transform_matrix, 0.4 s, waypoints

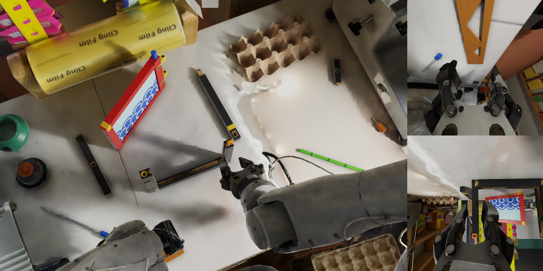R 398 -154 81, 66 1 -75, 1 100 1, 31. L 273 155 53, 0 25 -97, -99 -12 -3, 70. Camera 200 2 1063, 28 -12 -95, -39 -92 0
right matrix: -0.751 0.009 0.660 0.398 0.017 1.000 0.005 -0.154 -0.660 0.015 -0.751 0.081; gripper: 0.031
left matrix: 0.120 -0.993 -0.005 0.273 -0.961 -0.117 0.251 0.155 -0.250 -0.025 -0.968 0.053; gripper: 0.070

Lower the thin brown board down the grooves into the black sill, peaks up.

right matrix: -0.750 0.009 0.661 0.398 0.016 1.000 0.005 -0.154 -0.661 0.015 -0.750 0.081; gripper: 0.032
left matrix: 0.124 -0.992 -0.009 0.273 -0.959 -0.122 0.256 0.157 -0.256 -0.023 -0.967 0.043; gripper: 0.071
